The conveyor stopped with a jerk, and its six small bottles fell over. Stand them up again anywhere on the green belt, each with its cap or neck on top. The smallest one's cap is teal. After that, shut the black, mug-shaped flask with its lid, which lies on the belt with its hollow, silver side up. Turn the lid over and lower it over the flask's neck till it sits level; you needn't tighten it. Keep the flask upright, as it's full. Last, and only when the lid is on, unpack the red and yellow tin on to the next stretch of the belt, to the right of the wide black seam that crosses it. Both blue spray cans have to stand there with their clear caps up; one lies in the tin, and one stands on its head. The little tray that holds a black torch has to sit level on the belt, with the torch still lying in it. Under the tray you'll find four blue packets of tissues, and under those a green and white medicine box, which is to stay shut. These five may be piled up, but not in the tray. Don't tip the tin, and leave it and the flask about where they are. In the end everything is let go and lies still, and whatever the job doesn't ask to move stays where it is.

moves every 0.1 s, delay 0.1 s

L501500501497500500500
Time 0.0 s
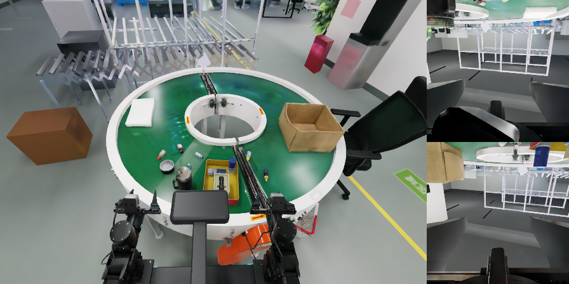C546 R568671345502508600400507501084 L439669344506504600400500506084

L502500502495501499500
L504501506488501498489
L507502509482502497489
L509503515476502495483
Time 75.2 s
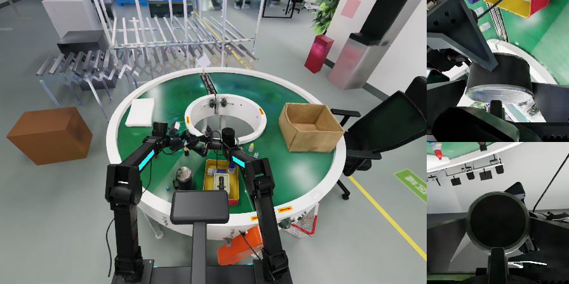C546 R478671415401508513486484402079 L483669413578544545443579521082

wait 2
L496498498
L491495495
R499499499496500500490 L481490487
R499499498491500500490 L473487482500500501500
R497499496480500500490 L466489470503497505500
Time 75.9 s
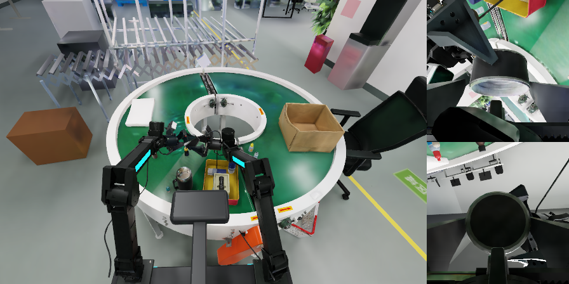C546 R478671414401508512487481403079 L479665410577544546442579522082

R495497493471500499490 L463494459505495510500
R493495490460501499490 L462500452510491515500
R492495487454502498490 L460504450514488518500
R493496486450504497490 L459506449518487520500
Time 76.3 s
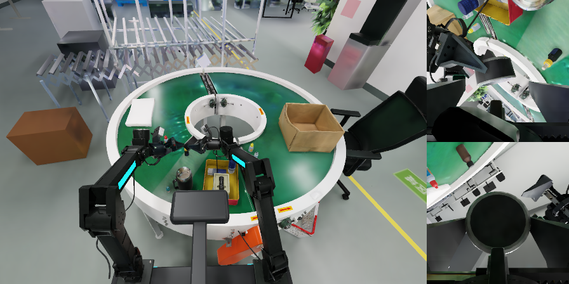C546 R476672411401515508485446417079 L466663393567549556431569523082

R493497485449505496490 L459504451520486520500
R494497484449507495490 L461504453521485520500
R495497482450508494490 L462504455522485520500
R495497481451509492490 L463504457523484519500
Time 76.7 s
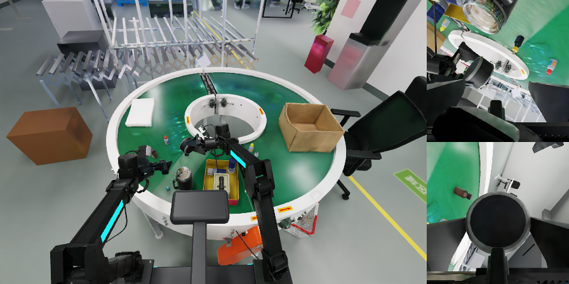C546 R474672403403526502475409467079 L453665372544546577413543524082

R496497480451510491490 L464504459523484518500
R496499478451512490490 L467503464522484516500
R497501477451514488490 L469502467522484515500
R497502476452515486490 L474502475519486512500
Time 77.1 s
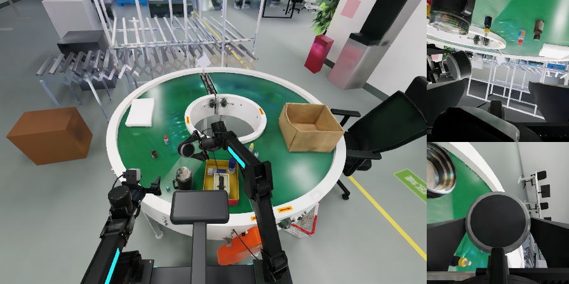C546 R473670394408538495462412527079 L441668357519529594402516515082

R497502474453516485490 L478501481516488509500
R498507471454518482490 L486499487511492506500
R498509470455519480490 L490499492507494504500
R497511471461519480490 L494500496503496502500
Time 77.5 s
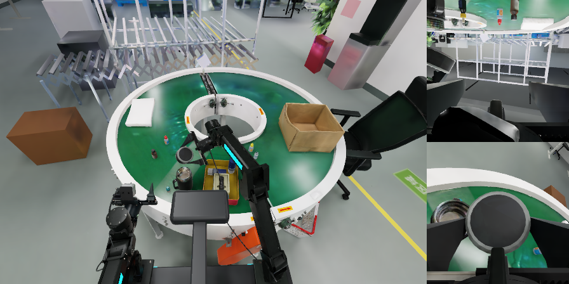C546 R472669383416553488457450575079 L435668350505512599400503505082

R497514472466518480490 L496501498
R497519479476514483490 L498501499
R497522484483510487490 L499502500
R500521492491505492490 L498502500
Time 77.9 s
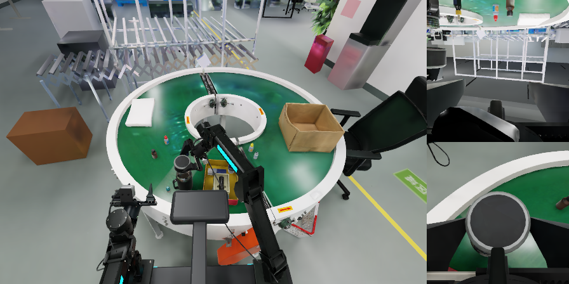C546 R470672374427566481466489594079 L434668350503510599400501503082

R502517497496503496490 L498502500
R502509500 L499502500
R501502501
R501498500
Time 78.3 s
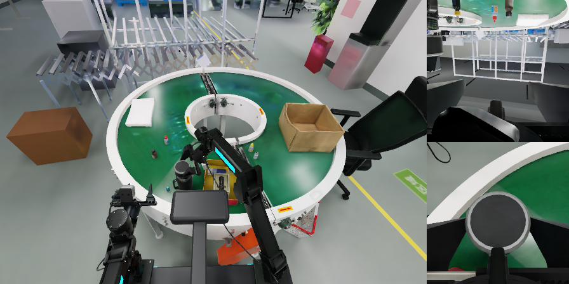C546 R470678372430569480469496595079 L434668350502511599400501502082

R502498500
R502498500
R502498499
hold
hold
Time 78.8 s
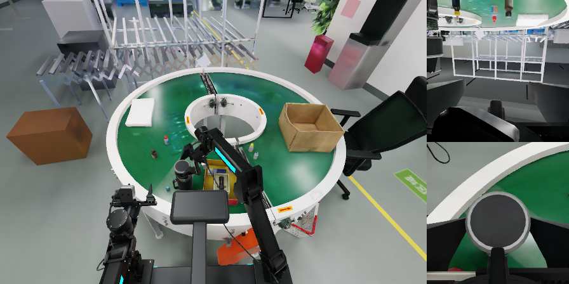C546 R470677372430569481469496595079 L434669350502511599400501502082

hold
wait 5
R500504501499500501490
R501507501
R500509500
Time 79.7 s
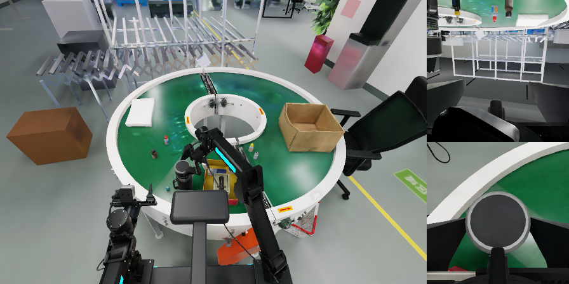C546 R470678372431569480470497595079 L434669350502511599400501502082

R498508500
R497506501
R498507501
R499509500
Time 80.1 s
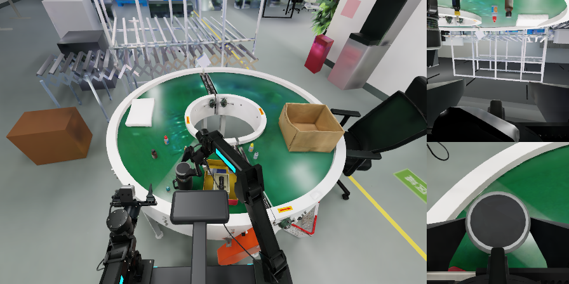C546 R470681372430569480470497595079 L434669350502511599400501502082

R499509500
R499507501
R499505501
R499503501
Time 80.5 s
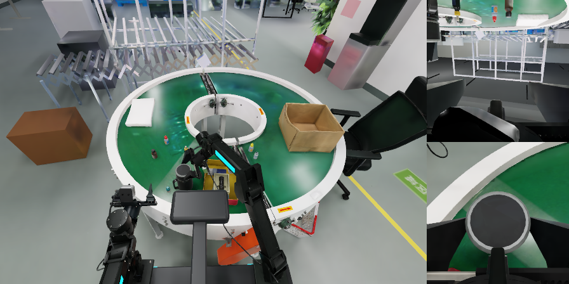C546 R470685372430569480470498595079 L434669350502511599400501502082

hold
hold
hold
R499500500500499501514
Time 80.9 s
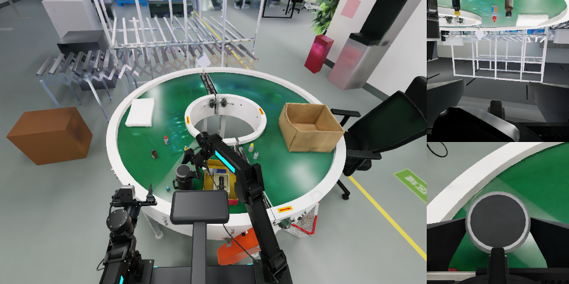C546 R470685372430569480470498595079 L434669350502511599400501502082

R499500500500499501507
R499500500500499501505
hold
hold
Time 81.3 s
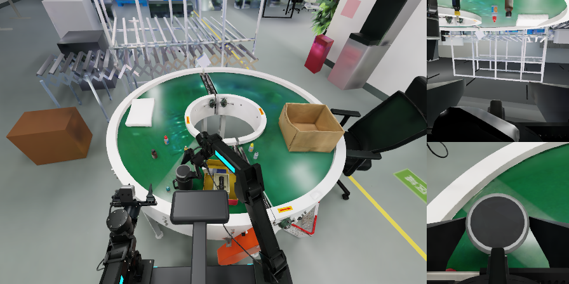C546 R470685372430568479469497595083 L434669350502511599400501502082

hold
R505495501
R510491502
R519484503501499499500
R526479503503498498500
